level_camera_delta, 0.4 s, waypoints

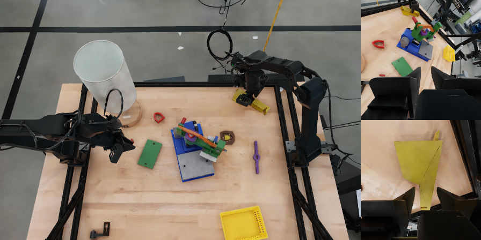R 318 1013 543, 22 96 -18, 62 1 78, 44. L -182 835 269, 76 65 -2, 40 -49 -77, 19. Camera 1049, -1 92 40, 100 1 0

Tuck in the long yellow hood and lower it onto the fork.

R501504500500500500501 L500500500500500500501
